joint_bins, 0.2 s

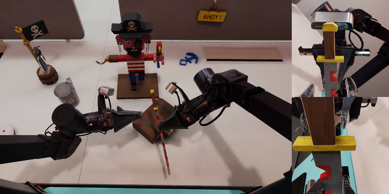R joints 21 91 68 -64 -70 -34, 209 -55 184, -34 88 -33, 62 -6 -78, 22. L joints -29 86 24 75 54 -61, 230 19 204, 13 -98 13, -60 3 80, 36. Camera -21 -14 690, 54 2 -84, 2 -100 -1

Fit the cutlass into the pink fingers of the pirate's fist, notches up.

128 128 128 129 127 128 0 128 128 128 128 128 128 106
